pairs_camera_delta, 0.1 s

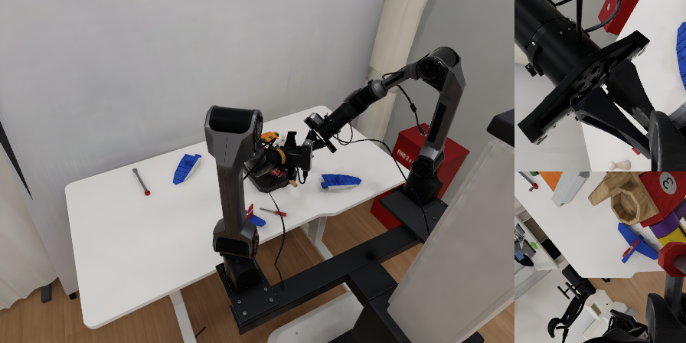R 154 -70 1019, -72 67 16, 69 69 24, 11. L 151 -58 974, 70 -16 70, -1 97 23, 8. Camera 840, 0 -73 -68

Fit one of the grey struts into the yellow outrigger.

R: position x=+2 y=+0 z=-1 rotation rx=+0.1 ry=+0.0 rz=+0.0 grip=+13 | L: position x=+0 y=+0 z=+0 grip=-8
